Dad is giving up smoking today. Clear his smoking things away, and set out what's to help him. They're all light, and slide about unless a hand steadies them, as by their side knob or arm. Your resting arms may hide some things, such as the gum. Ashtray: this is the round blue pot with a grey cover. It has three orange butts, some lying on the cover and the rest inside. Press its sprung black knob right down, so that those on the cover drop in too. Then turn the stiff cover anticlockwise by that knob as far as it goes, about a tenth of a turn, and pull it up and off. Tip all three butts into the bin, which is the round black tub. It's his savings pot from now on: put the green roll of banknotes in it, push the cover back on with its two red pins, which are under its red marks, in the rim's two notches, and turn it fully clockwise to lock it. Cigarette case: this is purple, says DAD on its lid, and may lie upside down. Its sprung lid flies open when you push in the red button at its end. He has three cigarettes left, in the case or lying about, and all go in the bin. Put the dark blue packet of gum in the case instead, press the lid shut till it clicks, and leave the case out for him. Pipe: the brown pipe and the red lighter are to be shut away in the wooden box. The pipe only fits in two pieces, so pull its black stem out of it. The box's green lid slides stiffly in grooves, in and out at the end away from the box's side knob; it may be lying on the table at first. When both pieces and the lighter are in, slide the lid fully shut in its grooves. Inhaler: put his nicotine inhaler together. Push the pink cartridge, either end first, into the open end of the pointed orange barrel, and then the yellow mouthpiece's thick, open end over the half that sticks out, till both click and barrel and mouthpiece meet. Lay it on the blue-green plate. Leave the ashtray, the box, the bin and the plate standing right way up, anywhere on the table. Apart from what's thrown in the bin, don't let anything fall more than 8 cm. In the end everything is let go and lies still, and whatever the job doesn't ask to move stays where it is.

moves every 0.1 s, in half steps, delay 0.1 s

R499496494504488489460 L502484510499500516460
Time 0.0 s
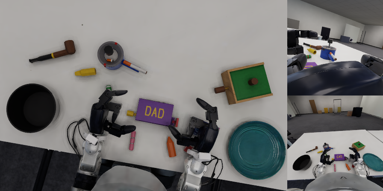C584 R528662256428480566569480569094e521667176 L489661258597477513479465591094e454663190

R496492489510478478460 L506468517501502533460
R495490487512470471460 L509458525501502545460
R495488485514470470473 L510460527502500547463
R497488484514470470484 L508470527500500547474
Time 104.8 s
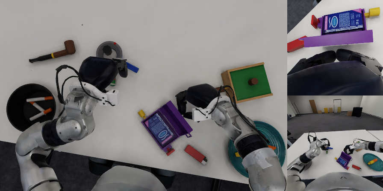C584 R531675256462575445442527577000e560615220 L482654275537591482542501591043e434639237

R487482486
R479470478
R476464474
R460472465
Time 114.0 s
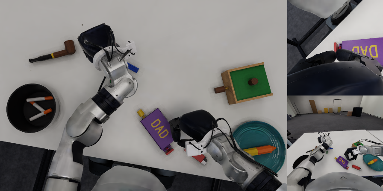C584 R524663237463575446442527577000e567605205 L472664302499600500472500596043e465633247

L500500500500500500460
L500500500500500500470
L500500500500500500481
L502500500500500500481
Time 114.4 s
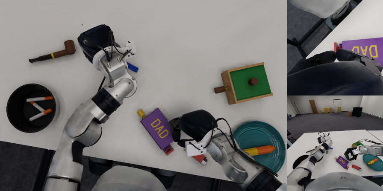C584 R524663237463575446442527577000e567605205 L472664301499600500472500596023e465633246

L502500500500500500481
L500514500
L500526500
L500536500
L500538498
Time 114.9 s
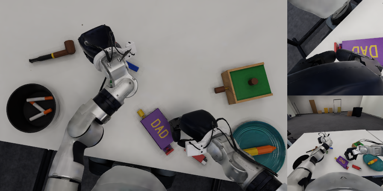C584 R524663237463575446442527577000e567605205 L472665302499600501471498596023e466634246

L499530496
L499522496
L499516496
L499514496
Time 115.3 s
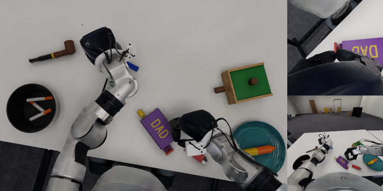C584 R524663237463575446442527577000e567605205 L472669302500600502471498596023e467635245

L499504496
L499496496
L499478496
L499460496
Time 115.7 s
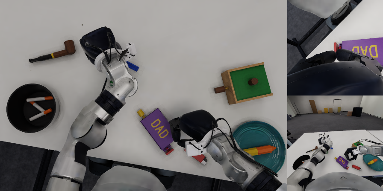C584 R524663237463575446442527577000e567605205 L472668302500600501471499596023e467635245

L499470496
L499488496
hold
hold
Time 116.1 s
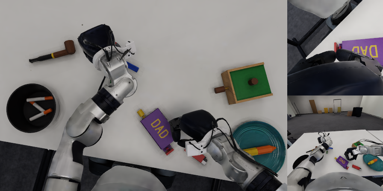C584 R524663237463575446442527577000e567605205 L472664302500600500471501596023e465633247

hold
hold
hold
R504472518500512500540 L498476500500510502490
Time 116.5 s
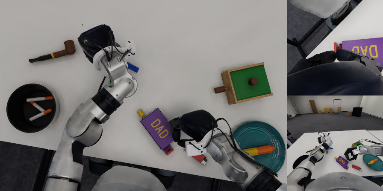C584 R524663237463575446442527577000e567604205 L472664301500600499472501596023e464633247

R505442534500524500540 L498452500500520500490
R507424543500534500538 L500446502502532502490
R507424543498534500525 L512456499502540500490
R507446531498526502517 L515470501502534500490
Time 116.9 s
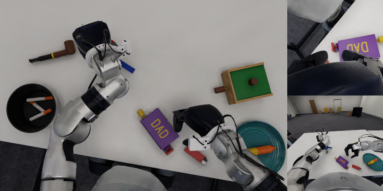C584 R525653242458576451452527584027e566601204 L471658302499600499482501598023e457631248

R505446532498526502512 L510480498500534498490
R505440536498526502509 L508482498497536496490
R505446534500524500507 L506482501499530496490
R502470520500514502506 L511482502501534494490
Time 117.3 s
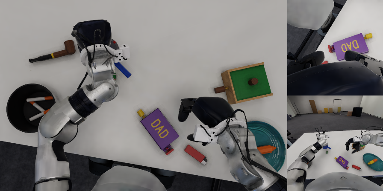C584 R527644248450576458465527590036e564597203 L471655301497600499503501600023e451631247

R500488508500506500505 L510486500501538494490
R499494504502502500505 L504486499501546494490
R501496504502502500505 L510488498500548492490
R499494504 L512488498500550492490
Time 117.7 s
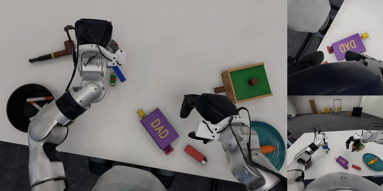C584 R527642249449576459469528591037e564596203 L471654301496600498525503597023e445631246

R499494504 L514488497500550492490
R499496504 L514486497502550491490
R501498504 L513486495500548492490
L513486493500548490490
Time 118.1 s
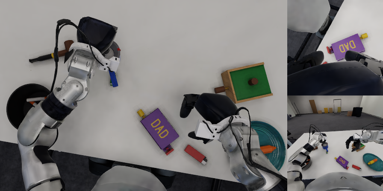C584 R527641249449576460469527591038e564596203 L472654300495600498553504585023e439630244

L512486491500548490490
L512486489500548490490
L512486489500548490490
L516482487499548488490
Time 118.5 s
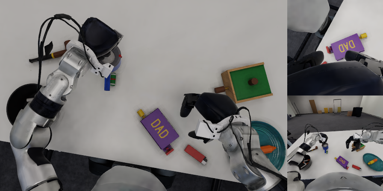C584 R527641249448576460470527591038e564596203 L473655298494600497574506567023e437628243

L518478486501548487490
L519480482499548488490
L518482480500548490490
L520482477499548488490
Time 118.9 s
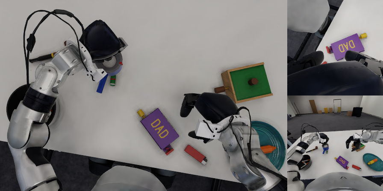C584 R527641249448576460470527591038e564596203 L474655295494600498590506543023e437626244

L523482475499548488490
L525482472499548488490
L524482470499548488490
L524484466500548490490
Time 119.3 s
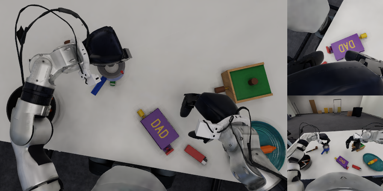C584 R527641249448576460470527591038e564596203 L476655291494600498599506516023e440623246

L523486463498548490490
L524488460498548490490
L526490460498548490490
L525496456498548490490
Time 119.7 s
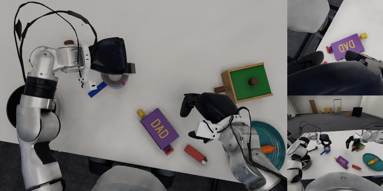C584 R527641249448576460470527591038e564596203 L479654284494600498599505487023e445620248

L527502451498548490490
L528508447498546490490
L532508450498544490490
L529504461498532490490
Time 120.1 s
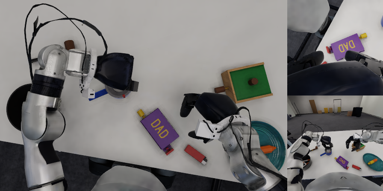C584 R527641249448576460470527591038e564596203 L482657276494600499592504460023e448619249

L522506471498524492490
L519506475498518490490
L520506477498516490490
L519500484498512490490e498492500
